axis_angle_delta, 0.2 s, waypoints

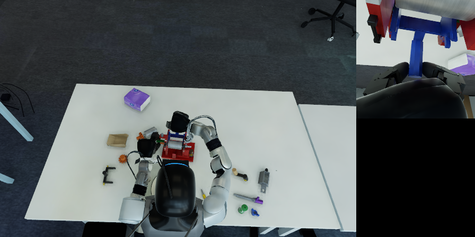R 426 -9 166, 63 1 -78, -7 100 -4, 18, tips -14 72 128, -14 98 125, -50 43 60. L 360 85 91, 65 -42 -63, 67 -5 74, 15, tips 5 71 122, 8 93 129, 45 40 55. Camera -152 3 1053, 56 -1 -83, 2 -100 3

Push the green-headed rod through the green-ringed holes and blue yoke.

right position: 0.0 0.0 0.0; gripper: 0.0; thumb: 0.0 0.0 0.0; middle: 0.0 0.0 0.0
left position: -0.2 -0.4 -0.1; rotation: 0.04 -0.78 0.63 0.6; gripper: 0.0; thumb: 0.0 0.0 0.0; index: 0.0 0.0 0.0
